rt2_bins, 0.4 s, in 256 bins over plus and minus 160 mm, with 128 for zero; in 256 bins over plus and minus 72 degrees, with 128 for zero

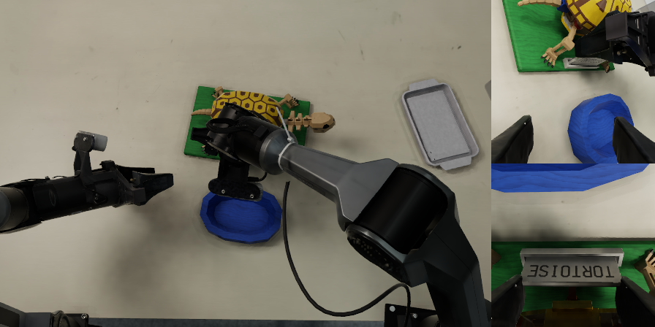R 320 8 47, 26 -4 -96, 20 98 1, 69. L 254 152 85, 35 -79 -50, -38 -61 69, 58. Camera 7 -7 865, 33 1 -94, 0 -100 -1

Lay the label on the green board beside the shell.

0 127 129 127 128 128 128 96 128 128 128 128 128 128 102
